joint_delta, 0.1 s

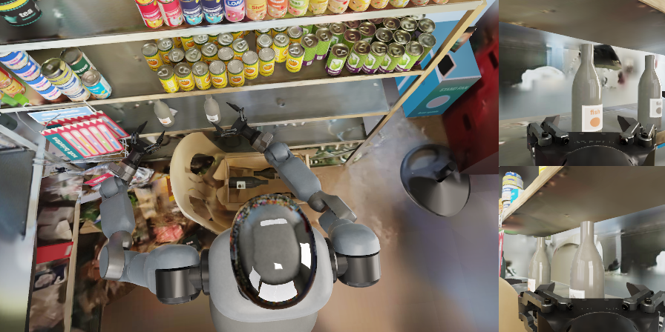R joints -37 82 -8 58 25 28 -24, 614 116 -212, 63 76 17, 77 -64 0, 103. L joints 49 -49 -19 -50 -52 -28 58, 586 379 -234, 82 -58 7, -58 -82 0, 86. Camera -9 31 951, 31 -1 -95, -9 -100 -2

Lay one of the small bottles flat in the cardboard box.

R523509478479511502513501 L500500500500500500500499
